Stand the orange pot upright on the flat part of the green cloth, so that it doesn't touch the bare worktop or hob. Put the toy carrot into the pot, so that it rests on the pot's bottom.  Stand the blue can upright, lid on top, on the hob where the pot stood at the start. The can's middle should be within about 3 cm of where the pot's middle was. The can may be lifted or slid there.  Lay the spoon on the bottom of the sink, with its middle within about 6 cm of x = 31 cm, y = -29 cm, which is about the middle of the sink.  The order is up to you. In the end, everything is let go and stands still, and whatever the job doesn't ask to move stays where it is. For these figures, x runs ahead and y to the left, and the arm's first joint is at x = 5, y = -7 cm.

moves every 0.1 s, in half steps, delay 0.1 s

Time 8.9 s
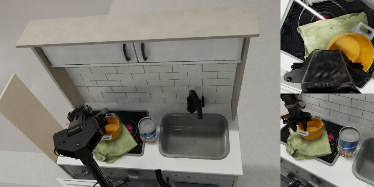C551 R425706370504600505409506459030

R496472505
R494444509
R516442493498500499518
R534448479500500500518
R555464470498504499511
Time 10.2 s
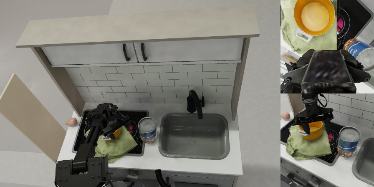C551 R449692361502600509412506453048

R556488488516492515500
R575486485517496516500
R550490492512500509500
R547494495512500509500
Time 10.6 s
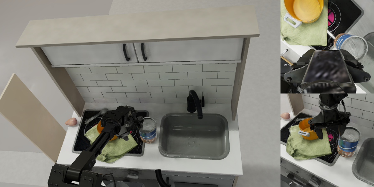C551 R460690358494598517416504446048

R550494498515494512500
R557494497511500511500
R542494497509500510500
R532494500507500509500
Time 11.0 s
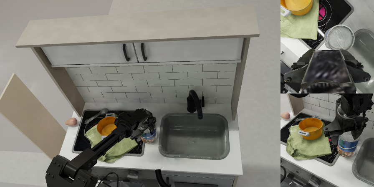C551 R470690357489596525419506442048

R516496498503500508500
R512500498501500509500
R511502500502500507500
R514504501500502506500
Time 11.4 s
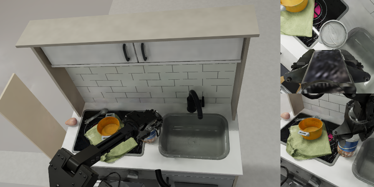C551 R474690357486595528419505441048

R512502503502500507500
R512502503
R512502503
R510502502
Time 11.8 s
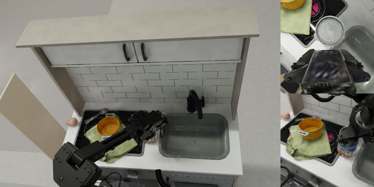C551 R477692357484595527420504440048

R506498502
R503496503
R503494503
R501496503
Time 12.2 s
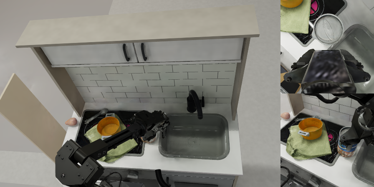C551 R478692357484595527420503440048

R501494503
R501494503
R500496500
hold
hold
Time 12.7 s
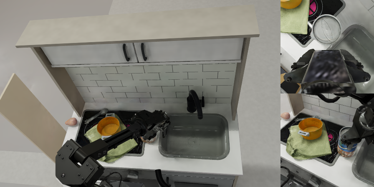C551 R478692358484595528419504441048

R496528494
R496558490
R498554488
R493558497
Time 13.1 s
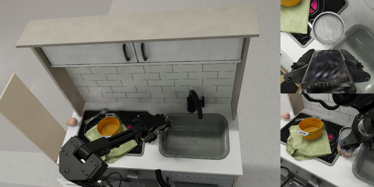C551 R477697357481594528420502440048

R490566509
R488550502
R486524514
R487512532
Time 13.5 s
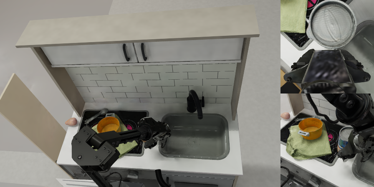C551 R476707358481594528420501440048

R484508535
R486504529
R484500535
R480500539
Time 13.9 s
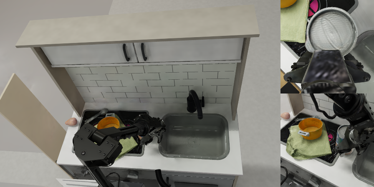C551 R472708363480594527420500439048

R475502542
R472502543
R472502543
R473502545
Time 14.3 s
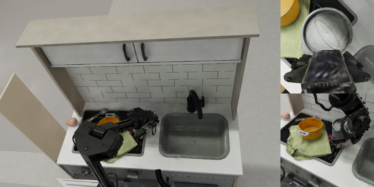C551 R467708369480594527420500440048

R473500545
R472502543
R484502530504498495500
R488502525504498495500
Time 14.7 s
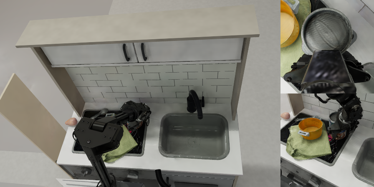C551 R461708378479594528419499441048

R488500525
R485500526
R491500522
R493502519
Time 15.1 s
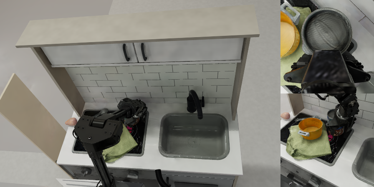C551 R458708382479594528420499440048

R493502519
R493502517
R493500517
R493500517
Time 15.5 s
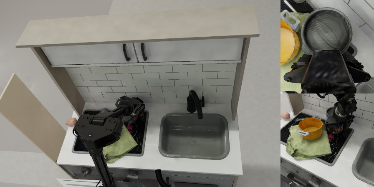C551 R456708384479594528420499440048

R497500514
R501500509
R502500505
R502500505
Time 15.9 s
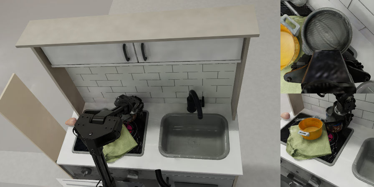C551 R455708386479594528420500440048

R502502505
R502500505
hold
hold
hold
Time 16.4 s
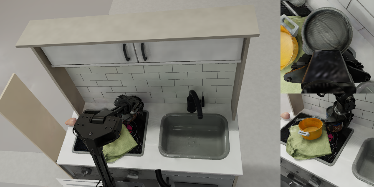C551 R455708386480594529420501440048

hold
R513496477
R525490454
R519478436499494497500
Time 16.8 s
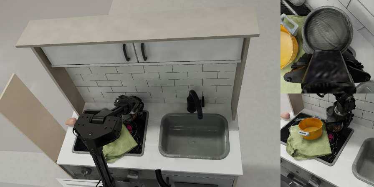C551 R456708385481594529420502440048

R507460434500490496500
R471450439497478492500
R441448442493470491500
R426456460494468489500
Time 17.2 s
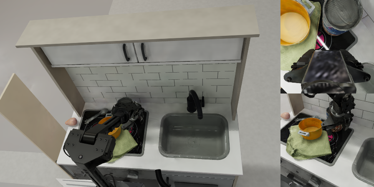C551 R456700374485595528426508433048

R426466470494468489500
R444476480492476493500
R441486485492476493500
R433492490491474490500
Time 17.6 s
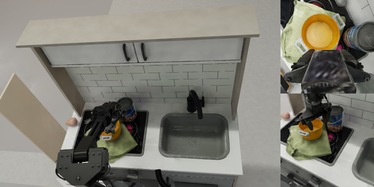C551 R442695370487596523440511420048

R438492493493476491500
R439496495493476491500
R435500496492474488500
R439502495491476490500
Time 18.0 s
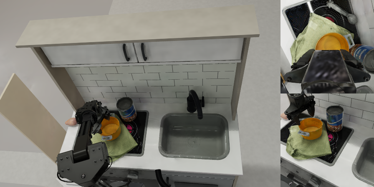C551 R430692371490597521455514412048

R441506496491476490500
R436508503492474488500
R444508501492478488500
R445512502490478487500
